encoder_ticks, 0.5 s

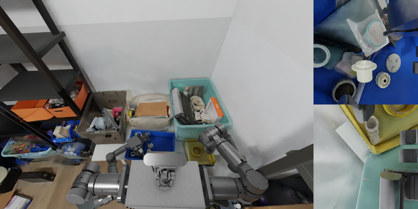R joints -13 111 -111 -123 -24 116 138, 367 -381 155, 20 -41 -89, -93 -38 -3, 57, tips -59 -59 141, -74 -125 141, -50 -144 139, -6 -90 64. L joints -71 -95 -114 101 -91 -77 -86, 354 195 73, -22 -21 -95, 89 -45 -11, 118, tips -61 51 145, -88 182 129, -68 210 123, -11 105 32. Camera -111 8 1214, 66 5 -75, 3 -100 -3
1901,3313,780,648,1770,3367,3622,57,-59,-59,141,-74,-125,141,-50,-144,139,-6,-90,64,1242,971,753,3200,1017,1173,1071,118,-61,51,145,-88,182,129,-68,210,123,-11,105,32

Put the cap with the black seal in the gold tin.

1898,3312,780,649,1771,3365,3621,60,-59,-60,141,-74,-125,141,-50,-143,139,-6,-90,64,1242,975,753,3178,1001,1167,1100,121,-61,52,145,-88,181,129,-68,210,123,-11,105,32
